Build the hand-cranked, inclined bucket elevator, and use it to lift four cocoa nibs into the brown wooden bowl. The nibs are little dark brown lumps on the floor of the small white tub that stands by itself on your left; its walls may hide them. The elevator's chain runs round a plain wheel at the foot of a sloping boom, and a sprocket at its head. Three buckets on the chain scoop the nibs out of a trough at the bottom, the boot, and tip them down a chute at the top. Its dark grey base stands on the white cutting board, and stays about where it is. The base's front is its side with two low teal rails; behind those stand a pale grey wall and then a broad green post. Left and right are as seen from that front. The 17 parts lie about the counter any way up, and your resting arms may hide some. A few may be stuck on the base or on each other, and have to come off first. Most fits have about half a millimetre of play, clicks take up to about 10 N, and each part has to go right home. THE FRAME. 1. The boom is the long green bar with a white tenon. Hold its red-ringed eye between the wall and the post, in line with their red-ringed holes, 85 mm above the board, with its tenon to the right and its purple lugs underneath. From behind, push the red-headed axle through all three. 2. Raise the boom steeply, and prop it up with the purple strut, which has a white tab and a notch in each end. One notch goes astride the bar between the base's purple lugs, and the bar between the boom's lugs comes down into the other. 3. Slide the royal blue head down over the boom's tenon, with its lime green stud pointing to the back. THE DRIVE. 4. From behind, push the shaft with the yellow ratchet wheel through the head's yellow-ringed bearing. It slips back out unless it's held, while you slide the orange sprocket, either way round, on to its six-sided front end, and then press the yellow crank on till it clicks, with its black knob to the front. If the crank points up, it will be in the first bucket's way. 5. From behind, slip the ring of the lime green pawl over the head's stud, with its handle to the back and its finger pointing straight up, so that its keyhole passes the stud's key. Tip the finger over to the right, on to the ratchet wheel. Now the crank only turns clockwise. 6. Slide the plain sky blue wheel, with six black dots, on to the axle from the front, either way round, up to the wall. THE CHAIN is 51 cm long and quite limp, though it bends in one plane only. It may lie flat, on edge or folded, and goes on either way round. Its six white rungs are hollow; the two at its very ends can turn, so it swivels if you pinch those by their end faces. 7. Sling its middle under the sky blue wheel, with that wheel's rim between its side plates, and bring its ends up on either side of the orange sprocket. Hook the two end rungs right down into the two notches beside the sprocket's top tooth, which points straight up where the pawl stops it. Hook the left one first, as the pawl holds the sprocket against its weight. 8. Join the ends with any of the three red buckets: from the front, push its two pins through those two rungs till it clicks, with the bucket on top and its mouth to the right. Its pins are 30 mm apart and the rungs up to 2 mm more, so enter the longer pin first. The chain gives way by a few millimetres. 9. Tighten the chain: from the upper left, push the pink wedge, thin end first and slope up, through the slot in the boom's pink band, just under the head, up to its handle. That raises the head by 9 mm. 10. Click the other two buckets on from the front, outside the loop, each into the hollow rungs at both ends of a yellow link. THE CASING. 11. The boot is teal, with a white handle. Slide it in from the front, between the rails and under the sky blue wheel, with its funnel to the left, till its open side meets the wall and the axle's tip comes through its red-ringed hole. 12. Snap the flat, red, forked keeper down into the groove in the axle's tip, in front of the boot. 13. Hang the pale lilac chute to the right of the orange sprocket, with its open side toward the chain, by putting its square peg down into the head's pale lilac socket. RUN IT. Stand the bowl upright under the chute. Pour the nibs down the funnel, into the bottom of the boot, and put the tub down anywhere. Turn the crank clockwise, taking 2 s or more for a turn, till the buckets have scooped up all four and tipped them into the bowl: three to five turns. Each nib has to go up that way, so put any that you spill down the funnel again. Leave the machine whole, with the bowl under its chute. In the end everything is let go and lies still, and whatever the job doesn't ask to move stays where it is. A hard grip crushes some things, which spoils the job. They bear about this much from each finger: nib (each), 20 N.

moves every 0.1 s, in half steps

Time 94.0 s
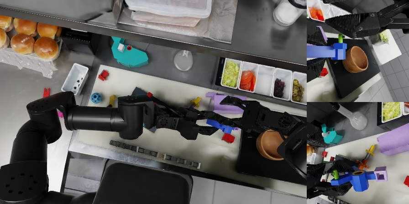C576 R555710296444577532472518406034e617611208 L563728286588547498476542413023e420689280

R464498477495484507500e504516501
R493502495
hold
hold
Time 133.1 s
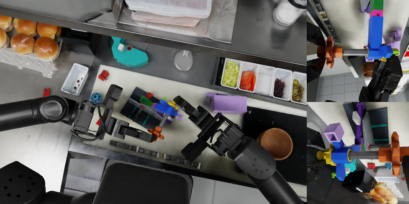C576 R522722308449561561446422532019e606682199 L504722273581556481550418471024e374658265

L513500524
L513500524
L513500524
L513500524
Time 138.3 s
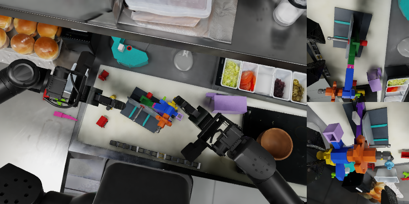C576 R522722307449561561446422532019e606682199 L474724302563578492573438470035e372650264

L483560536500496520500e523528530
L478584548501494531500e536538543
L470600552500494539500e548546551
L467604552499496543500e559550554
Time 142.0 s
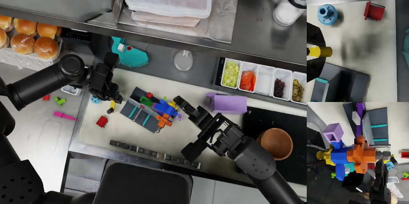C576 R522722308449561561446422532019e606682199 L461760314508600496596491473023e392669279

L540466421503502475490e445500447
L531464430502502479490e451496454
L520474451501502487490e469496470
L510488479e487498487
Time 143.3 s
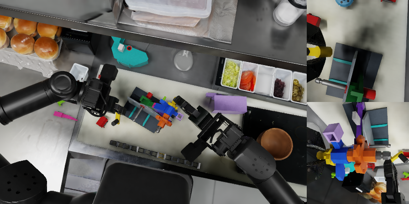C576 R522722308449561561446422532019e606682199 L467755302520598500594481472023e382668270

L485520462513498501490e471488472
L487518443516498498490e460480460
L496504425517498494490e457472452
L510486416516498488490e457466452
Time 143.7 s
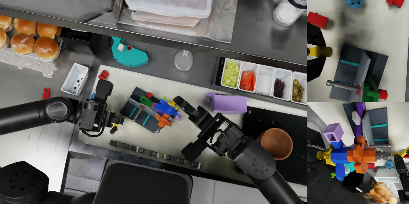C576 R522722308449561561446422532019e606682199 L465756294522597514594482472023e375663263

L522466413515498482490e461462453
L529452420512498479490e466462458
L530452432508498482490e475468469
L521466454504500489490e486480483
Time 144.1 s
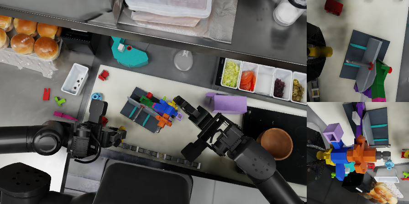C576 R522722308449561561446422532019e606682199 L471747281534591523592473472023e369657256

L509486475e494492493
L501498494
hold
hold
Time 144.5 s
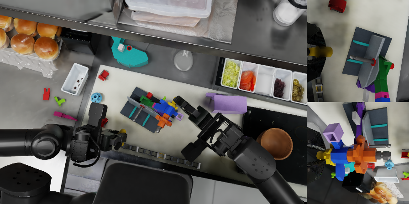C576 R522722308449561561446422532019e606682199 L471746279535591523592472472023e369656255

hold
L506502501501498496490e500502498
L521506503502496489490e501512496
L539512500504492481490e505524493
L559510499508488470490e508536488
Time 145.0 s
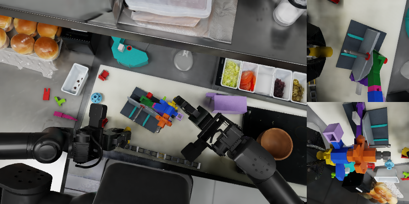C576 R522722308449561561446422532019e606682199 L478746281544585529589463474023e369659254

L569504487508488463490e508544482
L573492480509488457490e510550473
L572476472512486452490e511552465
L564458465514486452490e509552457
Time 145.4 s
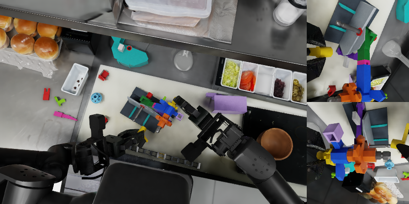C576 R522722308449561561446422532019e606682199 L493740280566562543574438475023e371668248

L555442453512490452490e510546453
L541432454512492454490e508538451
L527432457510492461490e507530456
L514446462508494472490e506522464
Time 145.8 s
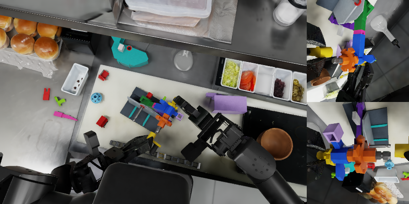C576 R522722308449561561446422532019e606682199 L501724273578534552553421471023e372675240

L507466474504496483490e503514477
L501492487499498494490e502506489
L501500496
hold
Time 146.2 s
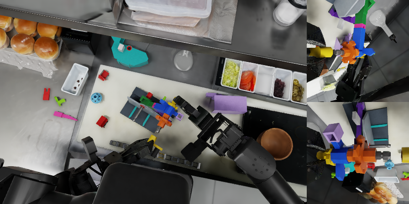C576 R522722308449561561446422532019e606682199 L501722271579530554550418471023e372676238

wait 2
L505502503
L506500509
L507500511
L505500511
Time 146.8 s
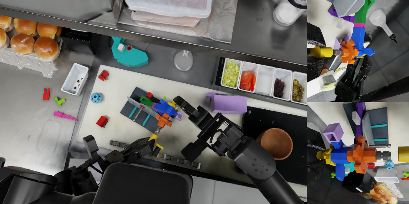C576 R522722308449561561446422532019e606682199 L502722272579530553550418472023e373677238

L507500511
L505500511
L504500509
L501500504
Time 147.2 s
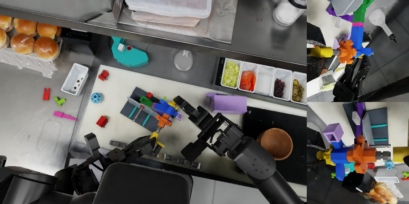C576 R522722308449561561446422532019e606682199 L503721273579529553550418472023e373678239

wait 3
L501500504
L501500506502500500490
L502498508
L504500509
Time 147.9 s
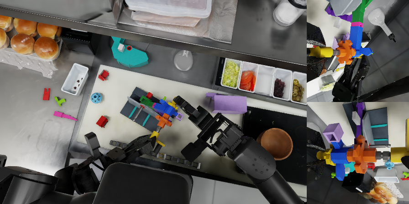C576 R522722308449561561446422532019e606682199 L504722274579529554550418471023e374678239

L507498511
L506498509
L504500509
L504500509
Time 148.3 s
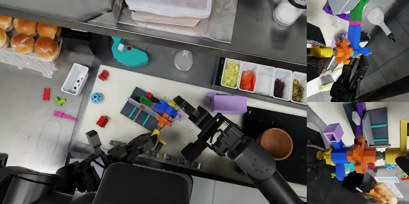C576 R522722308449561561446422532019e606682199 L505721276579529554549418471023e374678240

L504500507
L503500503
hold
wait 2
L506500509
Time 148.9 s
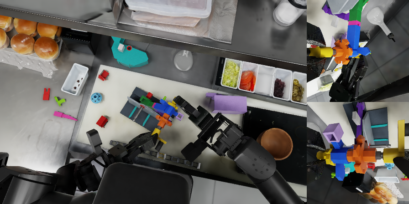C576 R522722308449561561446422532019e606682199 L505721277579529554549418471023e374679240

L509500514
L507500515
L507500511
L507500511
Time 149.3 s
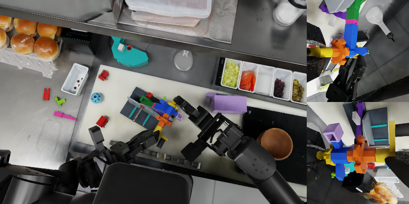C576 R522722308449561561446422532019e606682199 L506721279579529554549418471023e375680241

L506500509
L504500507
R497500497 L501500506
R495500497 L501500506
R495500497 L498500502
R495500497 L498500498
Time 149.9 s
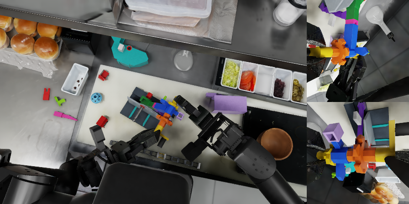C576 R522722308449561561446422532019e606682199 L507721280579529553549418471023e376680242

R495500497 L495500497
R497502497 L497500497
R497500497
hold
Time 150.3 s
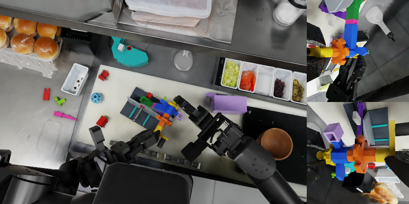C576 R522722308449561561446422532019e606682199 L507721279579529554549418471023e375680241

hold
R500500498498500500514 L498500500500500500514
R500500498498500500511 L498500500500500500513
R500500502500500498509 L498500500500500500511
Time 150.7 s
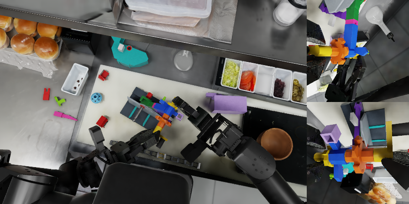C576 R521723306448562559445423533027e606682199 L507721279579529554549418471032e375680241

R506496507 L500500500500500500505
R504494507
R503496505
R503496505
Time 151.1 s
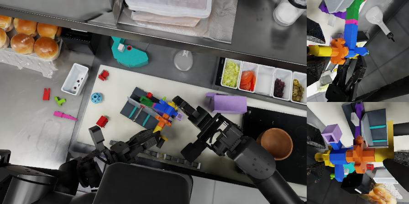C576 R522722307449562560445423532029e606682199 L506721279579529554549418471035e375680241

R503498503
R506496499 L495498497
R507492492 L490496492
R508492490 L488496490
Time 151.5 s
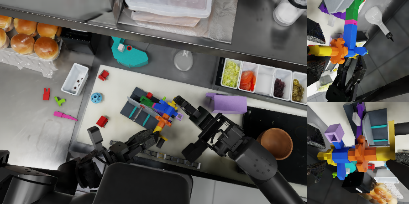C576 R523721307449561560445423532029e606681199 L505721279579529554549418471035e375679241

R508492490 L488498490
R508494490 L490498490
R506494490 L490498490
R506496490 L492498492
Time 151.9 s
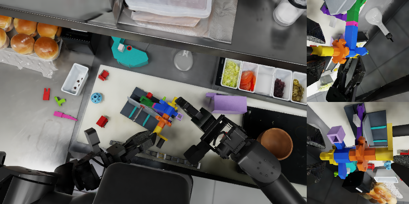C576 R524719305449561560445423532029e608679197 L503720277579529554549418471035e373677241

R505496493 L492498493
R505496493 L492498493
R505496493 L492498493
R507496492 L492498492
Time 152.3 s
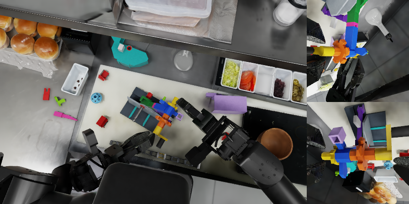C576 R525718304449561560445423532029e609677196 L502720277579529554549418471035e372675240

R507496492 L492498492
R505496493 L492498492
R505496493 L492498493
R505494493 L492498493
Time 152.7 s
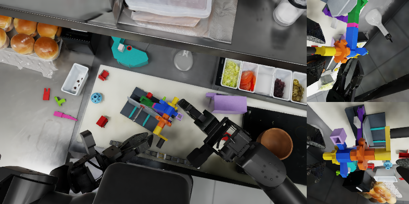C576 R526717303449562560445423532029e610675195 L500719276579529554549418471035e371674240

R507494492 L492498493
R503498495 L495498495
L499500496500500500494
L500500498500500500494
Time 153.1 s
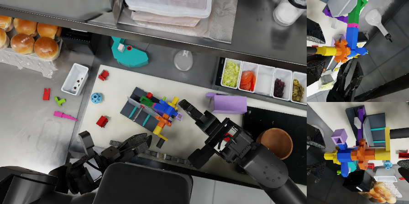C576 R526716302449562560445423532029e611674195 L500719275579529554549418471033e371673240

L500500498500500500495
hold
hold
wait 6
R500498498500498500500e506490501
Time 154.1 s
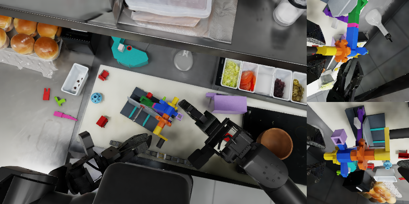C576 R526717302449562560445423532029e612673195 L500719275579529554549418471030e371673240

R498496490502492500500e521464510
R504494483502486498500e536430517
R523496476501484496500e545396517
R552494476499488494500e543374507
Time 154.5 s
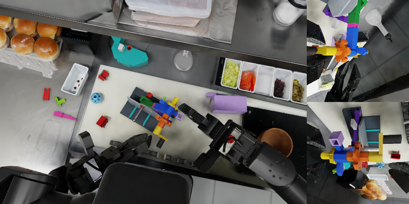C576 R527716298443561555443422527029e617659196 L500719275579529554549418471030e371673240

R585492477497496495500e532362489
R608480486499506496500e520364469
R615474493501516496500e505382456
R600470498503518497500e496410456
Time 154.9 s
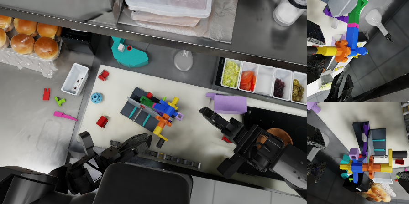C576 R545712295446561558445422530029e621636192 L500719275579529554549418471030e371673240

R567476499502512500500e493444469
R531488499e497476484
R508496500
hold
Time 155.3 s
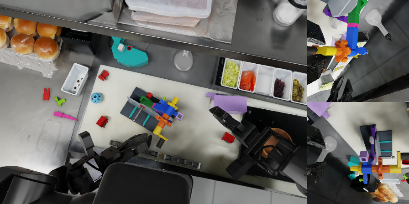C576 R552710295448561560446422532029e620630189 L500719275579529554549418471030e371673240

hold
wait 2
L490504519498494500500e500500500
L455512565491474504500e496494501
L406524621484452510500e492486502
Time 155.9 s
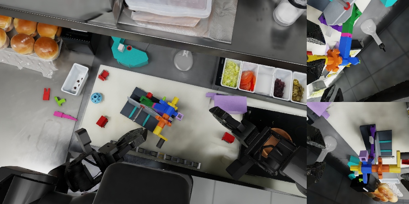C576 R551709295448561560446422532029e620630188 L492722284571534562555418482030e370672240

L361528650476434511500e490478502
L324534648472424510500e488474503
L306536621467422509500e487472505
L308536586465426510500e487470505
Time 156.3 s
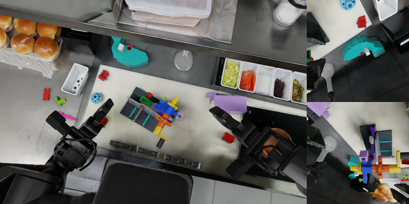C576 R551709295448561560446422532029e620630188 L455731310527556578558426534030e368667241

L333526549469436507500e491474506
L372518522476450503500e493480506
L426508508486470501500e497488505
L474500504494488499500e498496502
